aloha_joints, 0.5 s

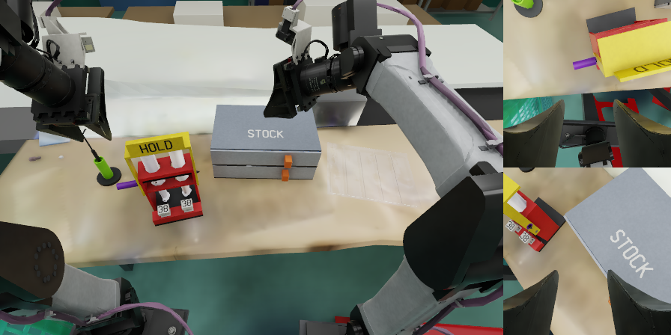R joints 13 97 99 -46 -43 -22, 386 -28 284, 36 78 -51, 85 -50 -16, 48. L joints 20 83 105 -86 11 11, 260 298 295, 47 -3 -88, 10 -99 8, 49. Camera -69 -6 628, 64 3 -77, 7 -100 2
[0.347, 1.443, 1.827, -1.494, 0.187, 0.184, 0.56, 0.231, 1.695, 1.731, -0.797, -0.743, -0.383, 0.56]

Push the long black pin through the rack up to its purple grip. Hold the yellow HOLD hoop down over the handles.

[0.243, 1.461, 1.899, -1.497, 0.111, 0.176, 0.57, 0.231, 1.698, 1.721, -0.796, -0.743, -0.383, 0.57]
